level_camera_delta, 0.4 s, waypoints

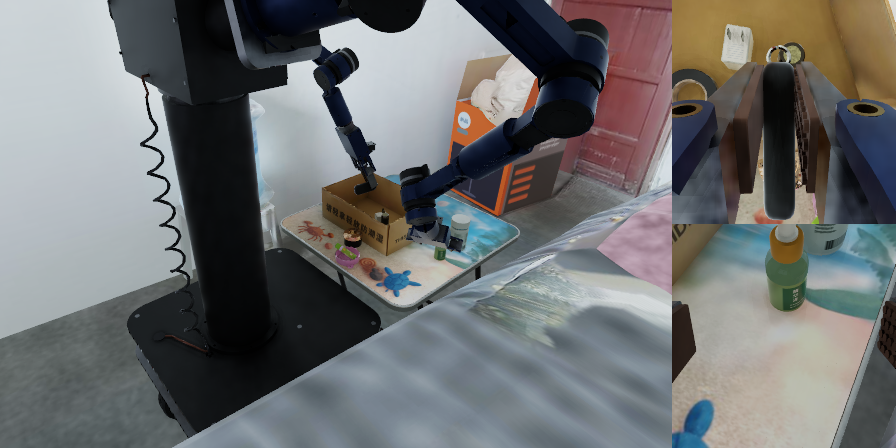R 262 688 1008, 29 67 68, 92 1 -40, 73. L 99 596 1193, 39 91 10, 40 -7 -91, 12. Camera 786, 0 53 85, 100 0 0

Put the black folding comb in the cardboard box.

R498500502500500500502 L539575631494470490488
